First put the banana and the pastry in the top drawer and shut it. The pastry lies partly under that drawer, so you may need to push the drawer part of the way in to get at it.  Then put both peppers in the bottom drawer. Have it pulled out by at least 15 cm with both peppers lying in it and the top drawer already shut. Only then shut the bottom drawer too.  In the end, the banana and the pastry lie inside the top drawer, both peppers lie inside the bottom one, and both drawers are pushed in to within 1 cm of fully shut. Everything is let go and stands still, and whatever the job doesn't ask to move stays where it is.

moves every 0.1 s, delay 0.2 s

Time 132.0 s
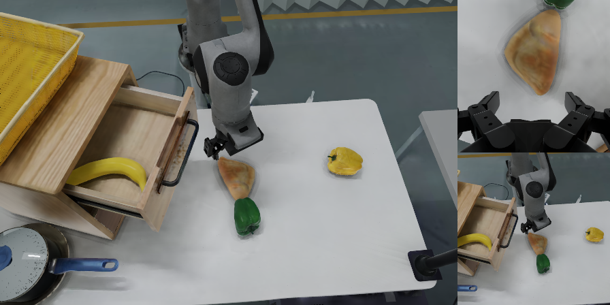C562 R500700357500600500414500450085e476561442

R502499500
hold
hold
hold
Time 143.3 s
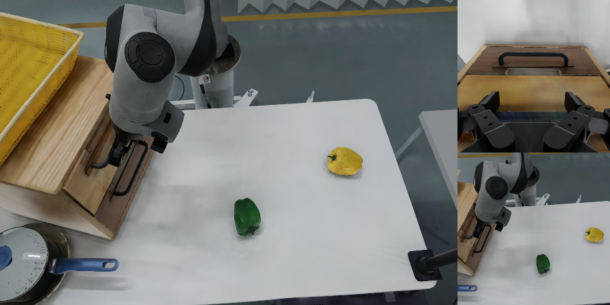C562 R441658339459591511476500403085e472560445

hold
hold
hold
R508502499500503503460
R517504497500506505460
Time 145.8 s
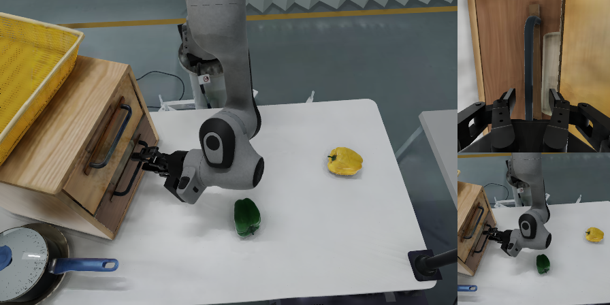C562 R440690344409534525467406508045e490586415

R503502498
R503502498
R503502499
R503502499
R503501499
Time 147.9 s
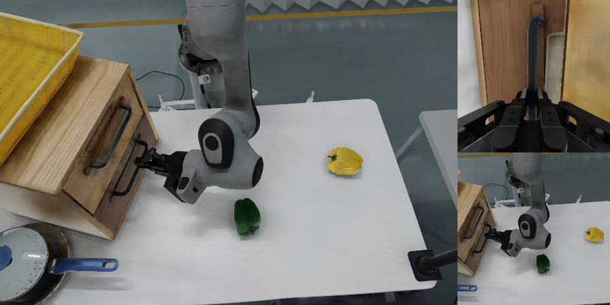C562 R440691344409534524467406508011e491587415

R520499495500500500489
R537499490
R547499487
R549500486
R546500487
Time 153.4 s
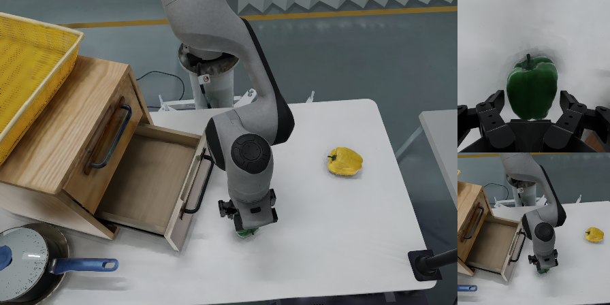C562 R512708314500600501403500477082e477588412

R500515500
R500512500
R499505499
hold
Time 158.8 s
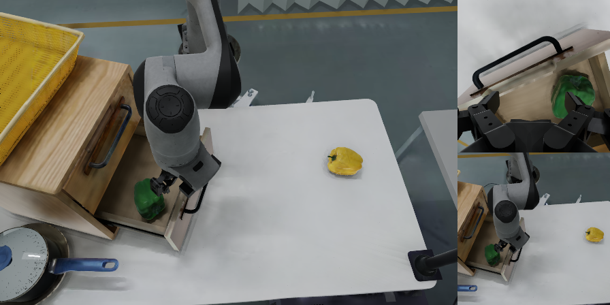C562 R478677328488598514437503422085e469570430

R561511511502495499500
R562511512501495499500
R562510512501495499500
R560509512500495498500
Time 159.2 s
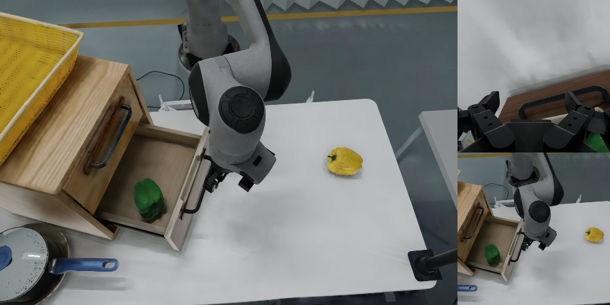C562 R505681334488598516445507417085e475571428

R560509511500494498500
R561508513498494498500
R562507513498494498500
R562506514497493498500
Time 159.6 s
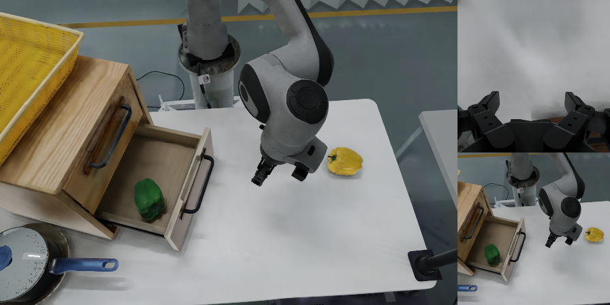C562 R527684340489598515451508413085e481572426

R561506513497493497500
R562507513495494496500
R561506513495494496500
R561508515495493496500
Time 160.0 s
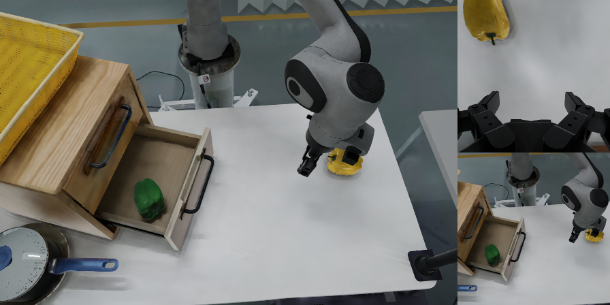C562 R554686347492599510461506408085e489574425

R561509516495493495500
R547515512496495495500
R532520509497496497500
R513513502
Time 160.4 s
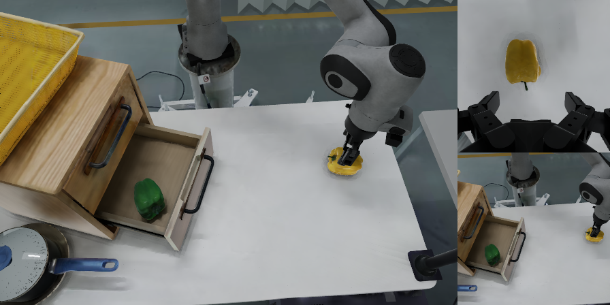C562 R579690355497600502471502404085e497578424

R504504498
R499496497
R499498498
hold
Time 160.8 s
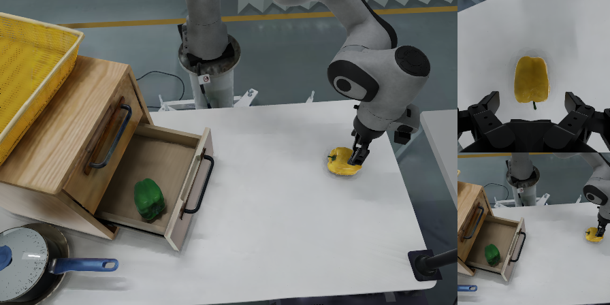C562 R584694356499600500473500404085e500580422

hold
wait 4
R502516500500497499500
R504533500500493500500
R504542500500494500500
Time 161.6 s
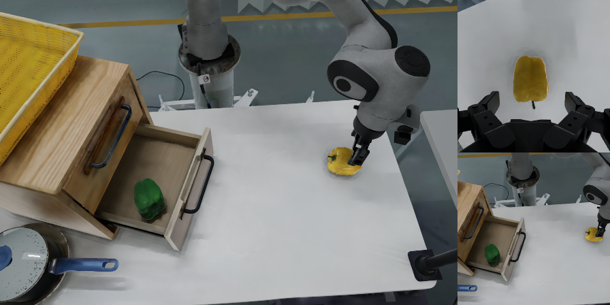C562 R584695356499600501474500403085e500581422

R503537498499496500500
R501522497
R500518498
R500515499
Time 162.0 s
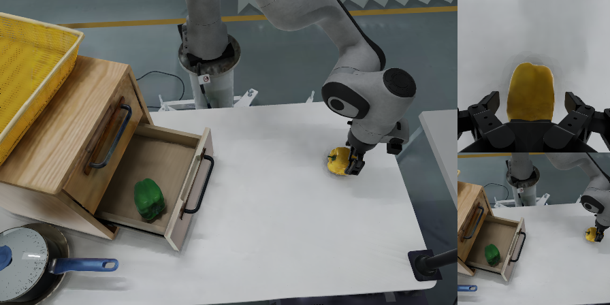C562 R586710357500600501482501402085e502589417

R500512498
R500505499
hold
hold
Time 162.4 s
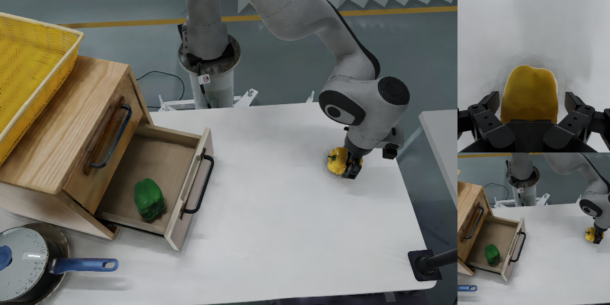C562 R586715357500600501482501402085e503591415

hold
hold
hold
hold
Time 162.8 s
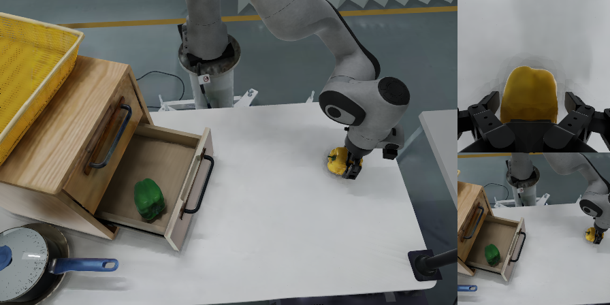C562 R586715356500600501482501402085e503591415

hold
hold
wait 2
R500500500500500500460
R499500500500500500460
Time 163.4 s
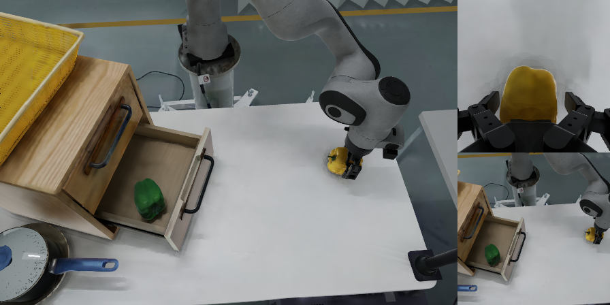C562 R586715356500600500482500402085e503591415

R499500500500500500460
R499500500500500500460
R500500500500500500460
R500500500500500500460
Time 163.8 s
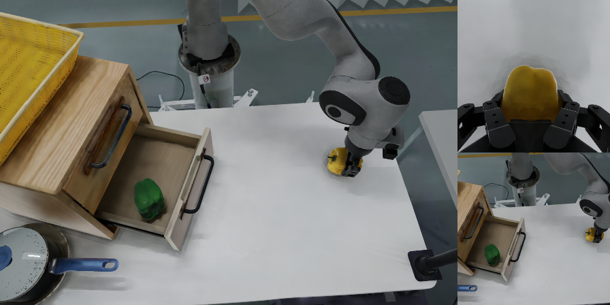C562 R586715356499600500482500402059e503591415

R493488499501501500460
R486476497501502501460
R466464495502505502490
R452463495503508503490
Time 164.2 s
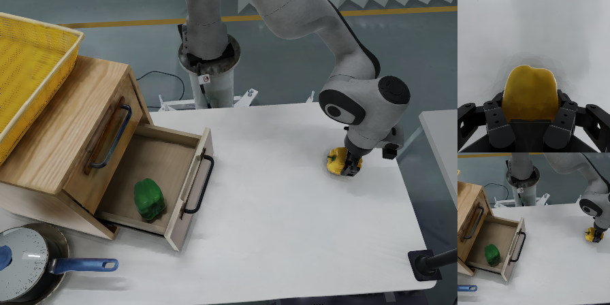C562 R583711355499600500480500402058e501588417

R441471498504509503490
R441475499504509503490
R442477502503509504490
R442476501503508504490
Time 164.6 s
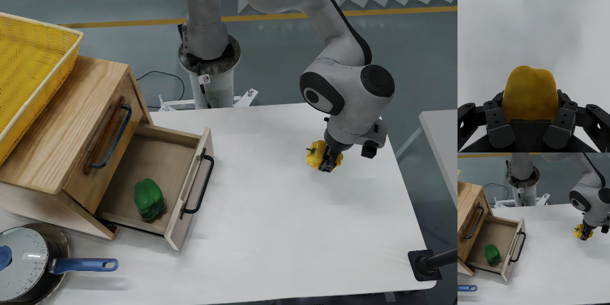C562 R563699353494600505468502405058e492578423

R441476501502508504490
R441476499501509503490
R442476499499509503490
R442475500498509503490
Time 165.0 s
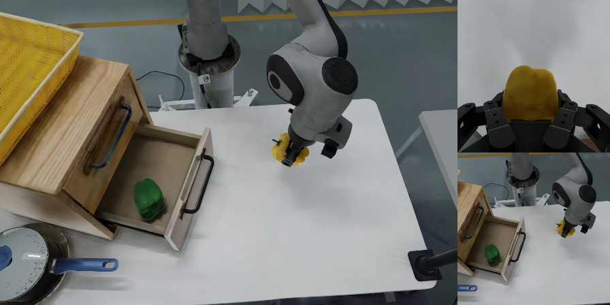C562 R535688352488599509454502411058e484567433

R442476500498509503490
R442477500498509503490
R441479500498509502490
R440480501498508502490
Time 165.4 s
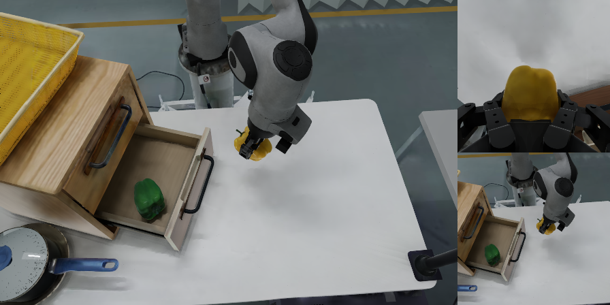C562 R513679351485599508443498418058e480561443

R439483501498508503490
R440484500497509503490
R440496500497509502490
R439505500497510502490
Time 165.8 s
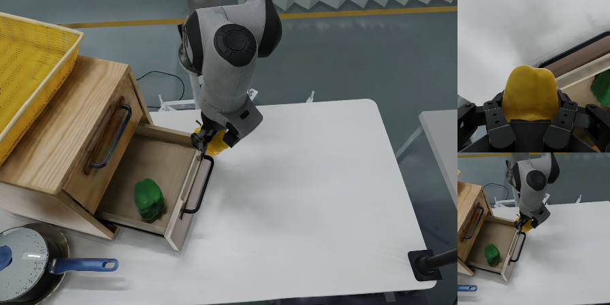C562 R483671350481598507431492428058e477557451

R449528499497511500490
R461543497496511498490
R477547498497508497490
R484540499498506497490
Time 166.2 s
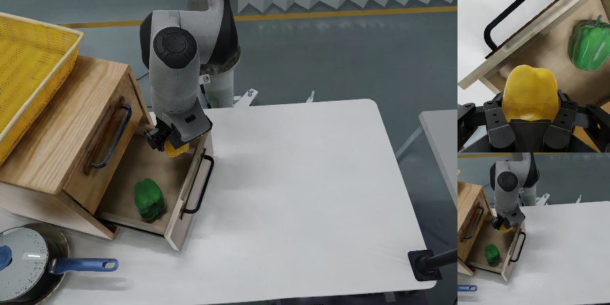C562 R461680350482598506420489441058e472558450

R492526498498504498490
R495521499498503499490
R497516500
R499513499
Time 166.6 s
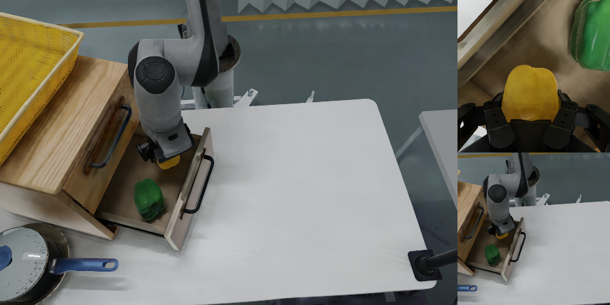C562 R456694350486599504416490447058e467561443

R499506498
R499502498
R500499498
R500499498
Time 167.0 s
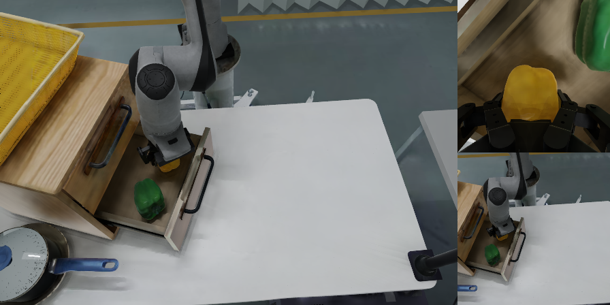C562 R456697350486599504415490448058e466563441

hold
hold
hold
hold
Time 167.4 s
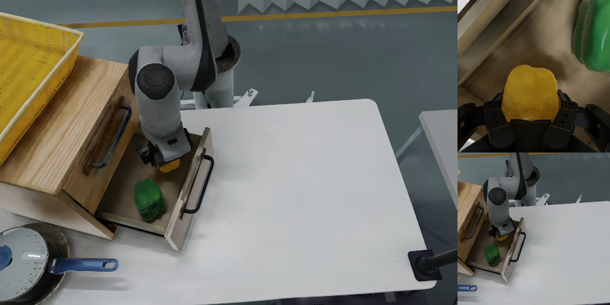C562 R456697350486599504415490448058e466563441

hold
R500500500500500499517
R500499500500500499517
R500499500500500500517
R500499500500500500511
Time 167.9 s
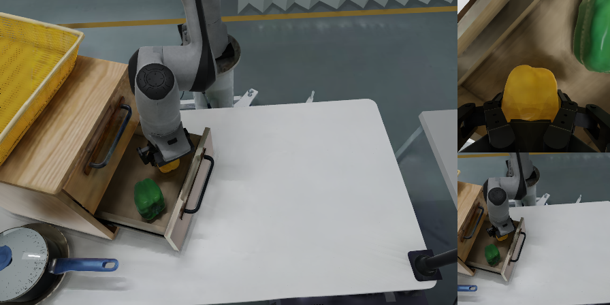C562 R456697350486599504415490448065e466563441

R503486500500499500500
R506472498500497500500
R520455495501488502500
R532450492502480503500
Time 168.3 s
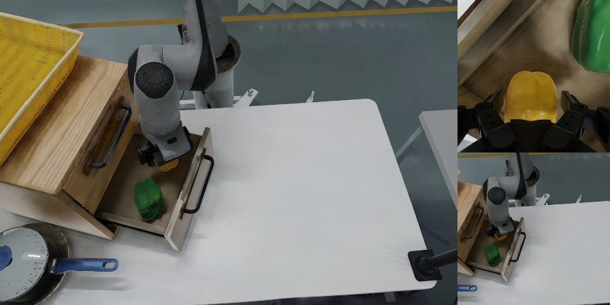C562 R457692349486599503417490446075e468561443

R545466482506476504500
R547481472510475505500
R547504463511475507500
R547514461511474509500
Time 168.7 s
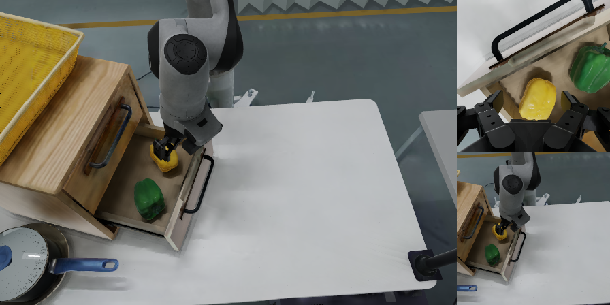C562 R474676343478597505441491420075e474561444

R542528466510478509500
R538535467509483509500
R515539475506490507500
R498536484504496506500
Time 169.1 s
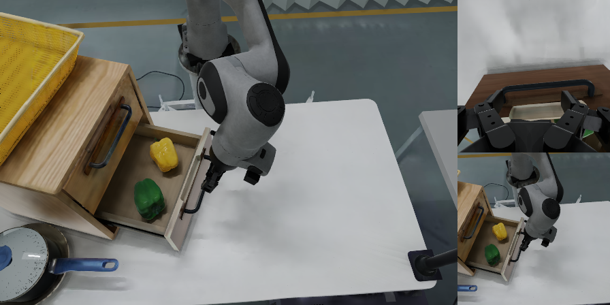C562 R491684331465593508469497405075e476571428

R480519497502499503500
R475507503
R476500506
R477500507
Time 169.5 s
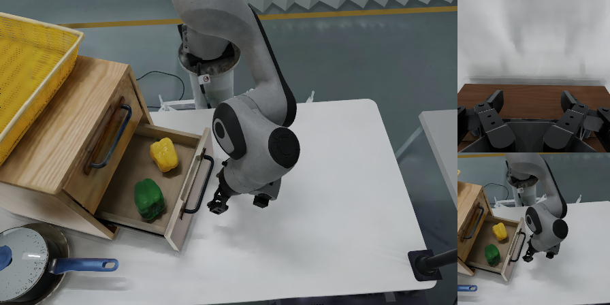C562 R488697327458590512475501403075e478581418

R472501509
R463500511
R456499513
R456499513
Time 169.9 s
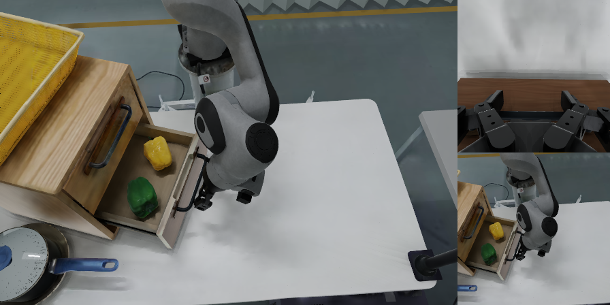C562 R478697329459590511475500403075e474578421

R458499513
R459499513
R458499513
R458499513
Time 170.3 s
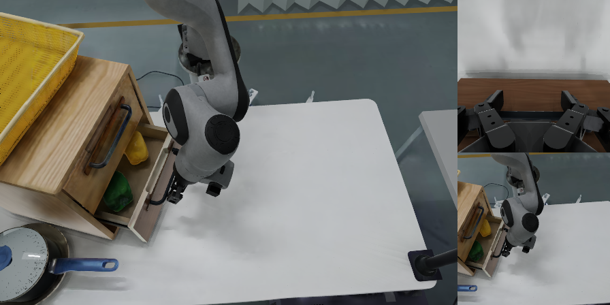C562 R462697333459590511475500403075e469574424

R465499511
R472499510
R481499507
R485499507
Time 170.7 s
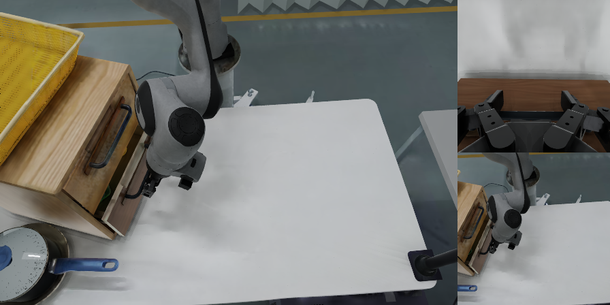C562 R446697337459590511475500403075e465572428

R488499505
R489499505
R492499504
R494499503
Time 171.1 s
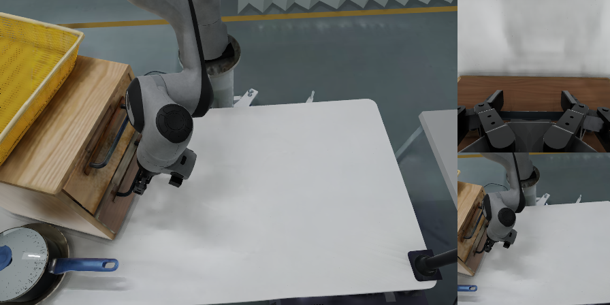C562 R442697338459590511475500403075e464572429

R500499502
R504499501
R521495496
R536491491
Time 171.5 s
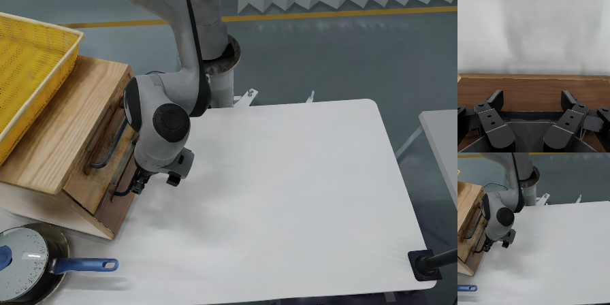C562 R441697338458590511475500403075e464571429

R544482489
R540477489
R530476491
R524479494
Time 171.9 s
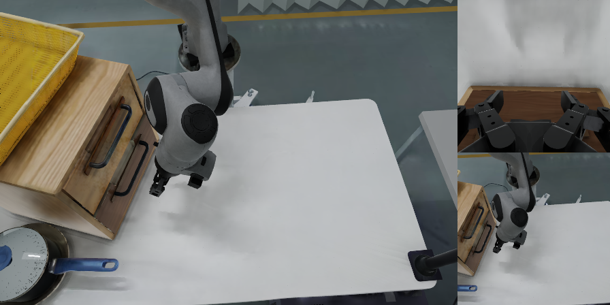C562 R458691334458590510476500403075e469571428

R512490498
R503497500
R498502501
hold
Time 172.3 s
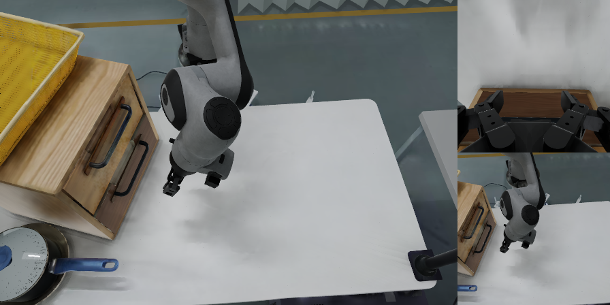C562 R464685333458590511476500403075e471570429

hold
hold
hold
hold
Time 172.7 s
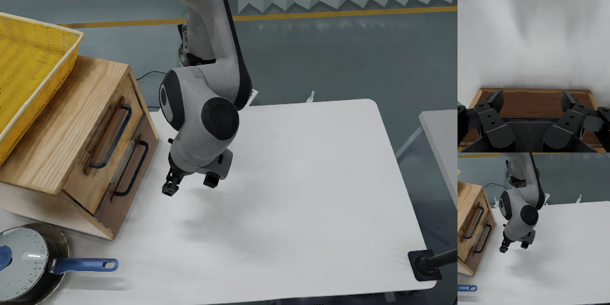C562 R464686333458590511475500403075e471570429

hold
hold
hold
hold
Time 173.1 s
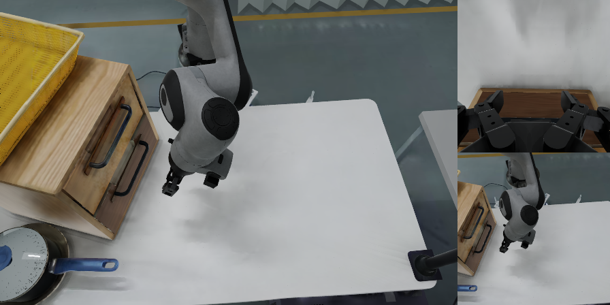C562 R464686333458590511475500403075e471570429

hold
hold
hold
hold
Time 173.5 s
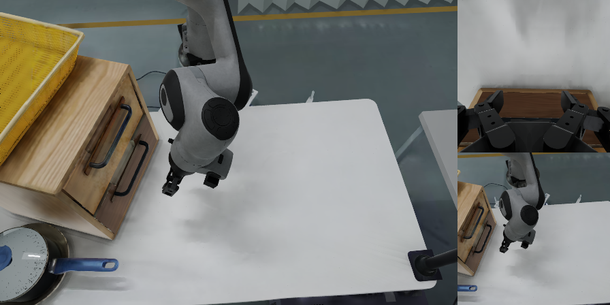C562 R464686333458590511476500403075e471570429

hold
hold
hold
hold
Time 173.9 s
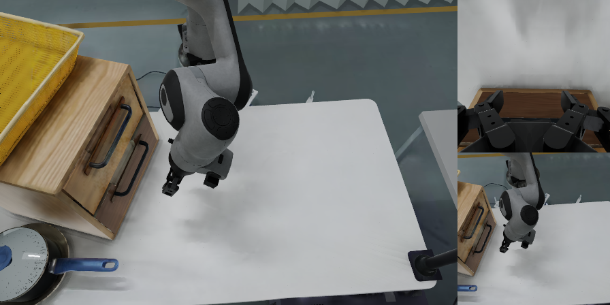C562 R464686333458590511476500403075e471570429

done
